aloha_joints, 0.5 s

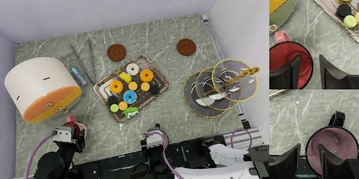R joints 93 89 55 -58 45 92, 84 -51 82, 71 1 -70, 2 -100 0, 35. L joints -26 15 17 -32 -7 -4, 189 234 113, 83 -26 -49, -30 -95 0, 34. Camera 148 3 761, 25 -5 -97, -20 -98 0
[-0.457, 0.256, 0.303, -0.558, -0.120, -0.066, 0.39, 1.625, 1.554, 0.964, -1.005, 0.791, 1.604, 0.41]

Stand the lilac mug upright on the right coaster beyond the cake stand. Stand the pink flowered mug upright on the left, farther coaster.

[-0.427, 0.249, 0.296, -0.557, -0.073, -0.046, 0.40, 1.625, 1.556, 0.963, -1.001, 0.791, 1.604, 0.39]
